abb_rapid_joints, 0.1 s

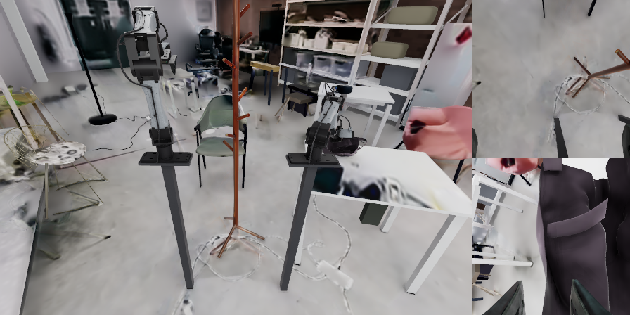R joints -29 168 102 37 23 73, 518 -675 863, 51 -73 -46, -63 5 -77, 34. L joints 12 78 98 -83 6 12, 281 353 1307, 46 0 -89, -2 -100 -1, 98. Camera -796 14 1518, 85 0 -53, 0 -100 1
T_ROB_R: MoveAbsJ [-29.2,168.1,101.9,36.7,22.5,73.0], vmax, fine, tool0;
T_ROB_R: g_MoveTo 34.0;
T_ROB_L: MoveAbsJ [12.1,77.9,97.7,-82.9,5.6,11.9], vmax, fine, tool0;
T_ROB_L: g_MoveTo 98.2;

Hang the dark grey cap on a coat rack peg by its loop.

T_ROB_R: MoveAbsJ [-30.1,173.7,112.3,31.7,21.0,73.7], vmax, fine, tool0;
T_ROB_R: g_MoveTo 33.3;
